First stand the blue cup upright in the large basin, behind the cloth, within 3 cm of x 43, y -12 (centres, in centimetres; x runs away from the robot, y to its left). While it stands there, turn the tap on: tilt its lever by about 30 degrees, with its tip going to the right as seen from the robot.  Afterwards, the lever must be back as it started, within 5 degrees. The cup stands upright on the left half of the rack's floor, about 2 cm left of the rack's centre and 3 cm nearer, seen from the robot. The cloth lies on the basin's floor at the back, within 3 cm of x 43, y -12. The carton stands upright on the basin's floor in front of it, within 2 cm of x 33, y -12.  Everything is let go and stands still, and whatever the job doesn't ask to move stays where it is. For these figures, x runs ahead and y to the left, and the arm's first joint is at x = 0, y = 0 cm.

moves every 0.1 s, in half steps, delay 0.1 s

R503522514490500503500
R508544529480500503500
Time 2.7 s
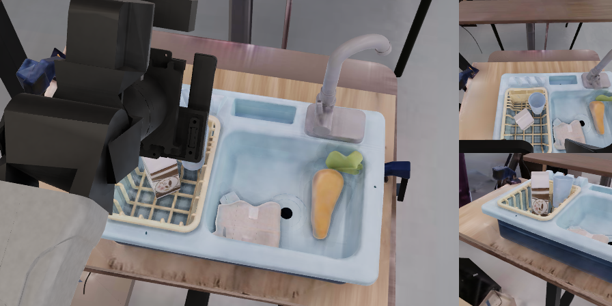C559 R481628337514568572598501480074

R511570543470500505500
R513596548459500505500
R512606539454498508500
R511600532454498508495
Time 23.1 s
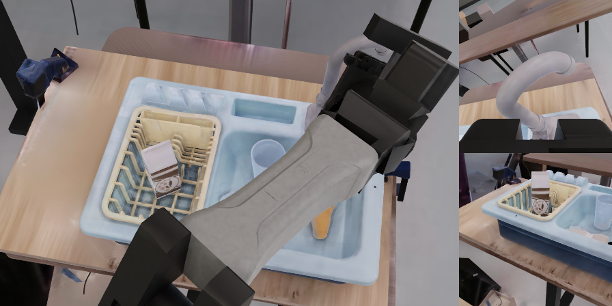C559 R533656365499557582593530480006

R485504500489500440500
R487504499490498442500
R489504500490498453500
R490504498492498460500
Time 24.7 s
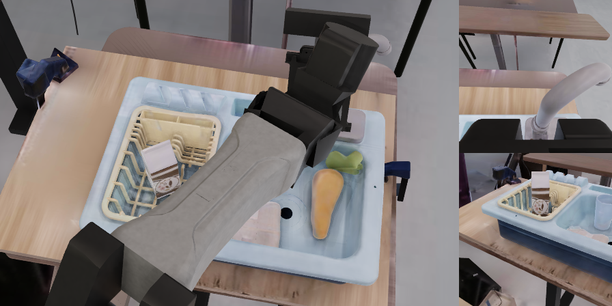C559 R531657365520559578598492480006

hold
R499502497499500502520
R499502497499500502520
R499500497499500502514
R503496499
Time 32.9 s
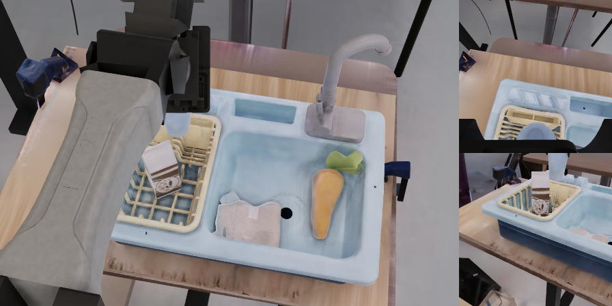C559 R481651362500577564600500500045

R458494497504504500500
R459488501507502498500
R473482502509502499500
R489492500509504499500
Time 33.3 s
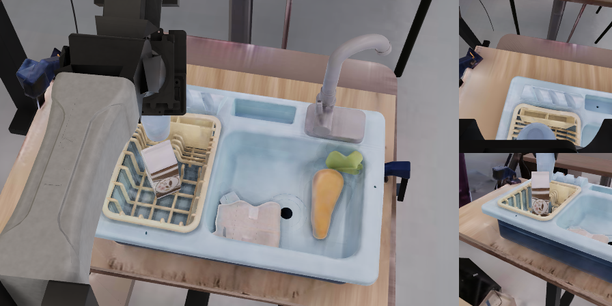C559 R474654362500578562600500500045

R501500496508506501500
R502504494506504500500
R501496496509504499500
R503490499511504500500
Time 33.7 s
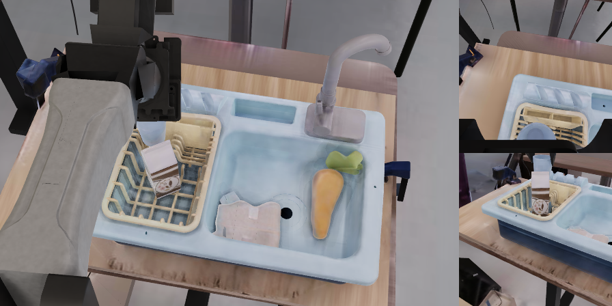C559 R473657362500579561600500500045

R503490499511502500500
R501490498511502500500
R501484498511502500500
R501478498511502500500
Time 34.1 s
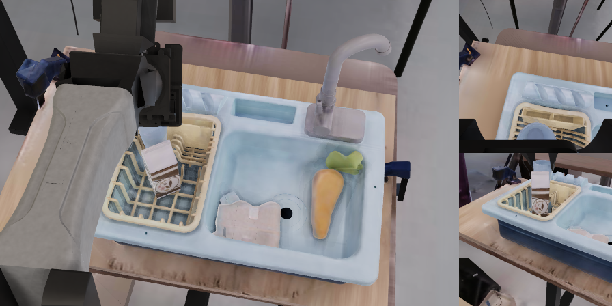C559 R473661362501579561600500499045

R501474498511502500500
R501472498511502500500
R499476497509502499500
R500486500
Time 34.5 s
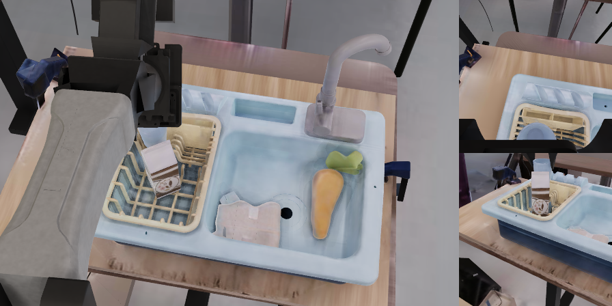C559 R473658362501576565600500499045

hold
R499508497
R499510497
R499506497
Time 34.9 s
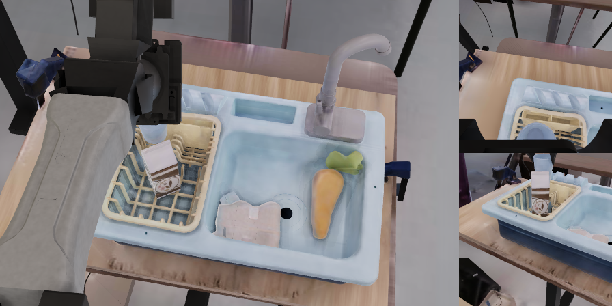C559 R473657363502575566600499498045

R498506499
R498506499
R498506499
R499506497
R499506497
R501504498
R500504500
hold
R498516499
R498528499
R498528499
R499524504
R500516511506500500500
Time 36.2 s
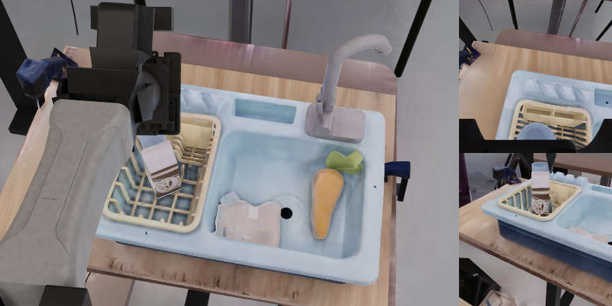C559 R473662360501577563600500498045

R499514513507500498500
R499508513506500500500
R499504514507500498500
R499504514509500499500
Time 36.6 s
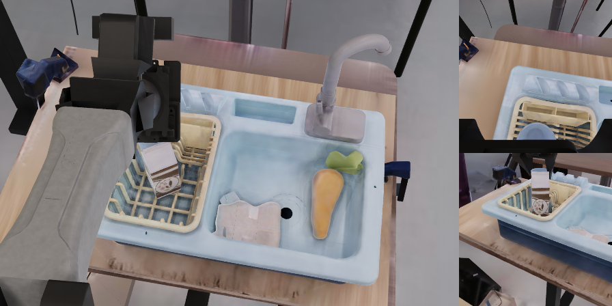C559 R473664361501577564600499498045

R500512511506500500500
R499514508
R500504511506500500500
R500500511506500500500
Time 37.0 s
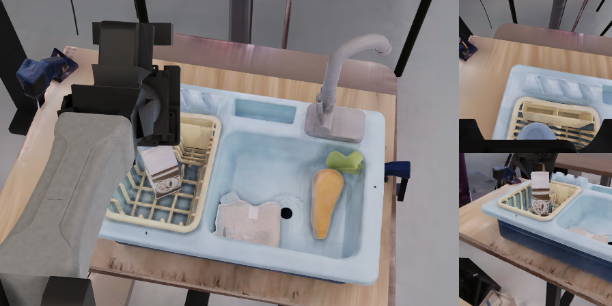C559 R472667361501577564600499499045

R501500509
R500500506
R500500506
R500500506
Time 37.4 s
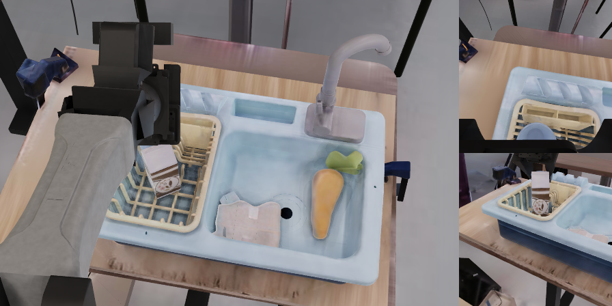C559 R472667361502576565600499499045

R500500504
hold
hold
hold
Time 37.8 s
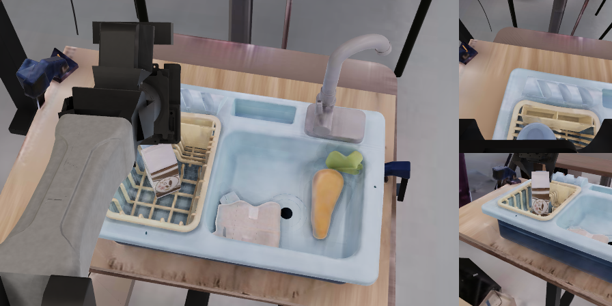C559 R473667362502575566600499498045

hold
R500500500500500500518
R500500500500500500518
R500500500500500500512
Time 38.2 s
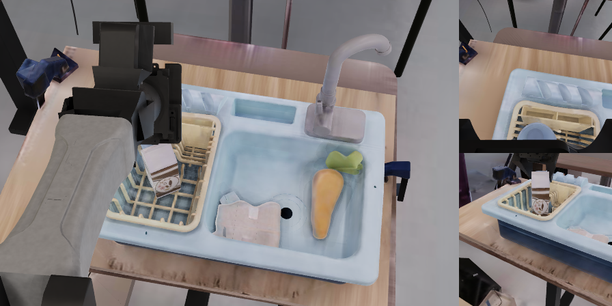C559 R473667362502575566600499498066

hold
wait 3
R500474496
R499450491496500500500
R520430471489500500500
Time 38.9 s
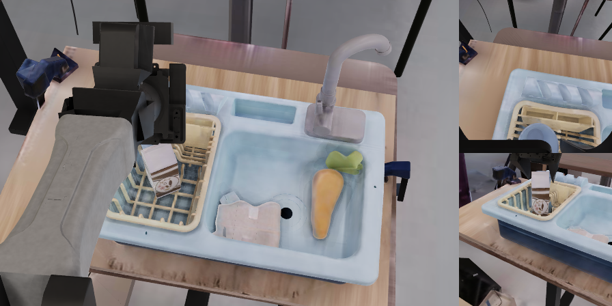C559 R473667361502576565600499498062

R541412456487500501500
R560438440482500502500
R576468422478498502500
R569486418476494501500
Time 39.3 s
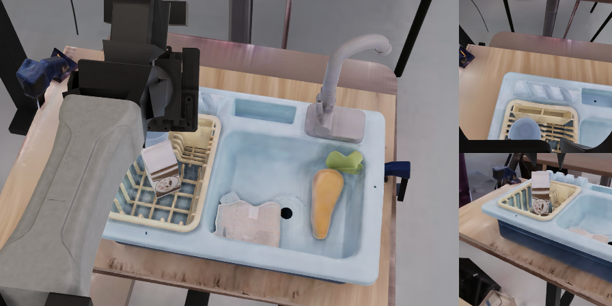C559 R481658357504579561600499494062

R559488420478490502500
R556484430482486502500
R556480434487486501500
R554488433487488501500
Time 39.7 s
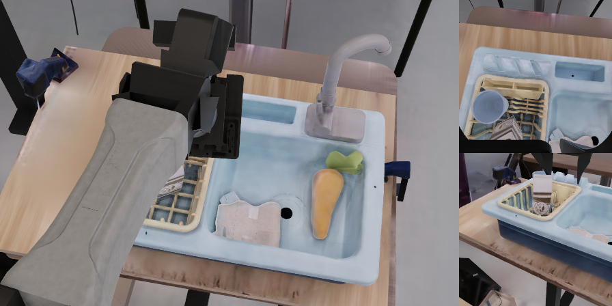C559 R491661348503585553600500493062

R544496438487488501500
R534498447489488500500
R526500455491488501500
R515500463493488502500
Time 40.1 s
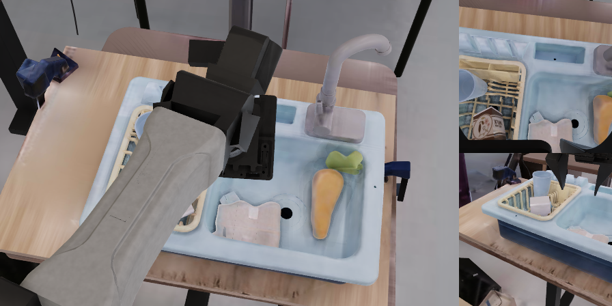C559 R501662341503588547600499494062

R509504465492490503494
R504508467492490503494
R504510467492492503500
R504510469492492503500
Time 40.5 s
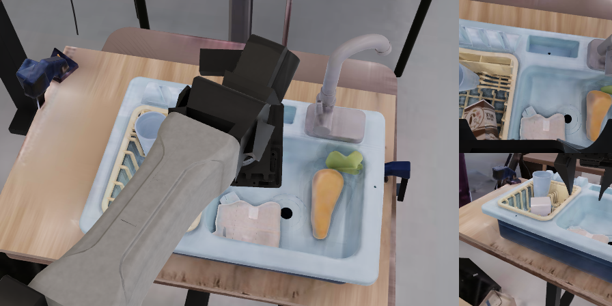C559 R504663338503589546600499496057

R505506472494492504500
R505506472494494504500
R505508472494494504500
R501506475494494504500
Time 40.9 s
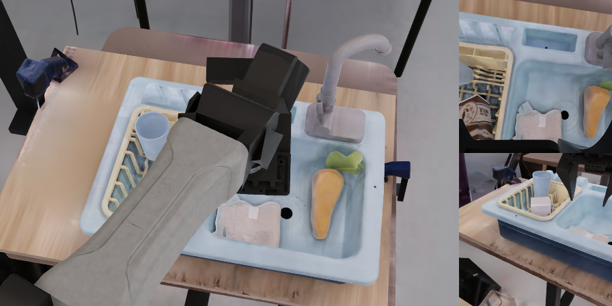C559 R506665336503590544600499496056

R497502480496494505500
R494498483496494505500
R493498484496494505500
R493498484496494505500
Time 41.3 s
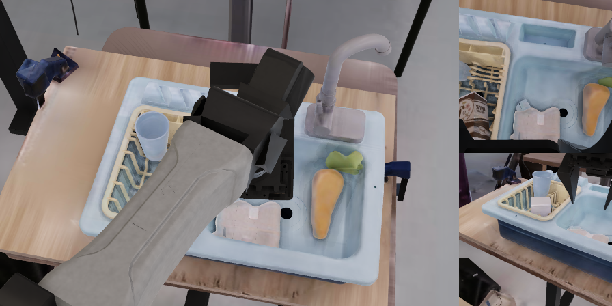C559 R506665335503590544600499496056

R493498484496494505500
R494498487497496503500
R497496490
R497496497
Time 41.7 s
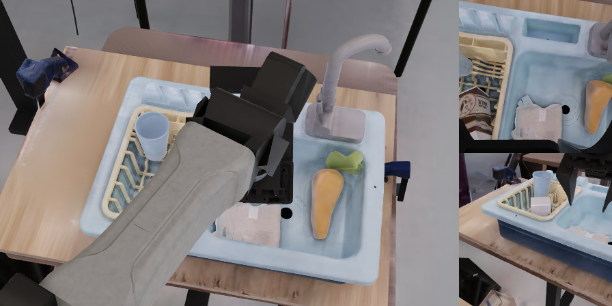C559 R505666333500591542600501498056

R500496500
R502494501
R502494501
R502494501
R501494503
R501494503
R501494503
R501494503
R501496503
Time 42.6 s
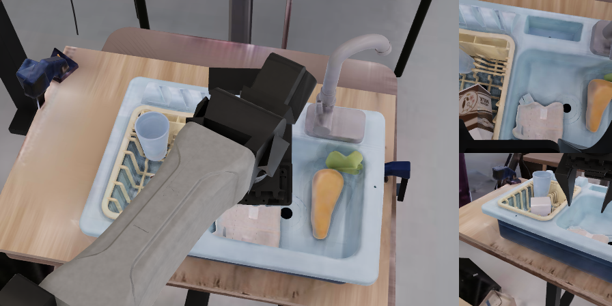C559 R505665333500591542600501499056

hold
hold
hold
R504524501500500500462
R508548501500500500462
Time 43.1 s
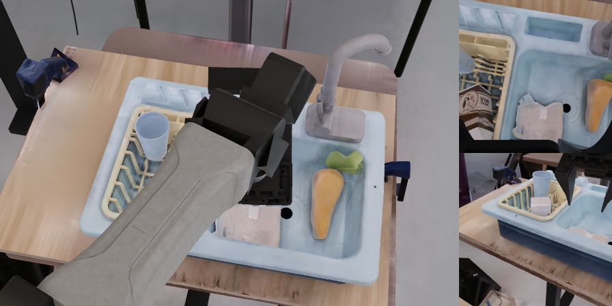C559 R505665333500591542600501499042

R508568501500500500465
R510572502501500498486
R512562509505500498506
R513548516506500496505
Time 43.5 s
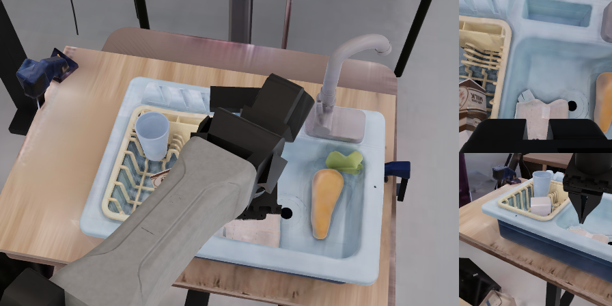C559 R505674331499592540600502498001

R513542516506498496505
R511538515505498498505
R508540512503498499505
R506536507500498500505
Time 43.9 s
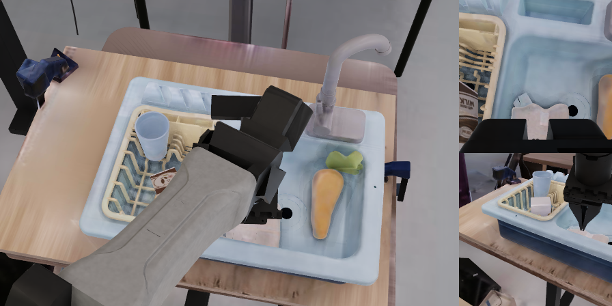C559 R506677332500591542600501498001

R506538507500498500505
R505542504500498500505
R503546503497498501505
R503544503497498501505
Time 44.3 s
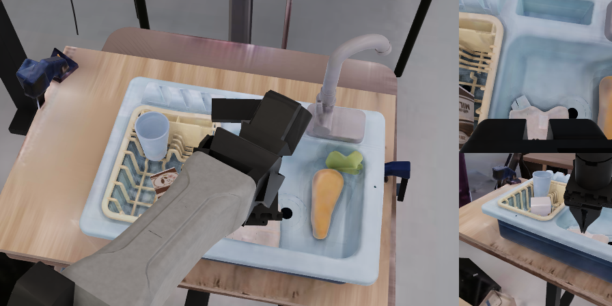C559 R506679332501590543600500498001

R505536504497498501505
R503536503497498501505
R502534501497498503505
R500534500495498502505
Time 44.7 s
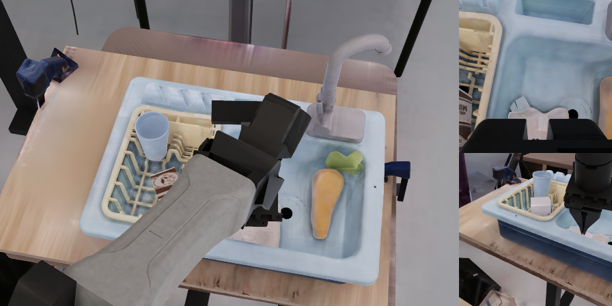C559 R506680333501590544600500498001

R500534500495498502505
R500534500495498502505
R501530498495498502505
R501520498497500501505
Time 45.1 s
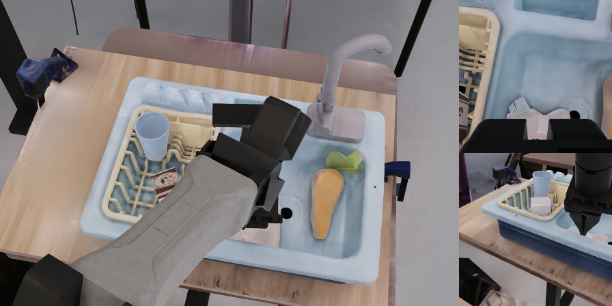C559 R506682333501590543600500498001

R502506501500500500505
R502502501500500500505
R502500501500500500505
R502500501500500500505
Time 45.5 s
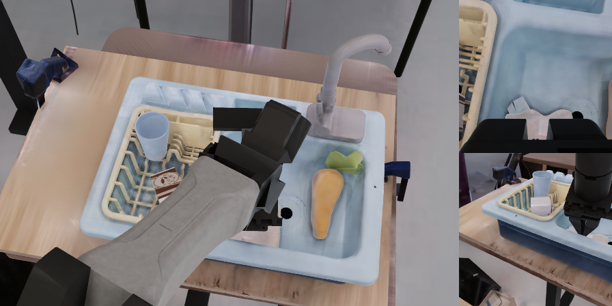C559 R506684333500591542600500498001

R507500520500502500505
R514500540500502500505
R521498560500504500505
R525496572502504501505
R514496551500504500505
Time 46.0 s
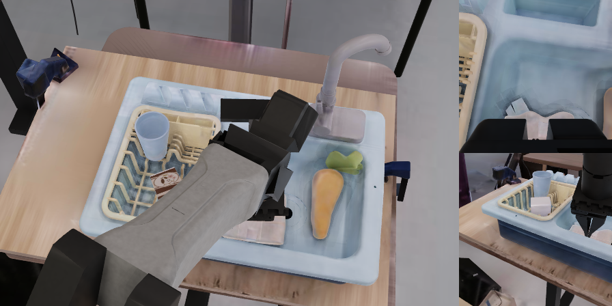C559 R509684338500591542600500498001

R509498542499506502505
R504498538497506501505
R507496543497506501505
R504496538501504498505
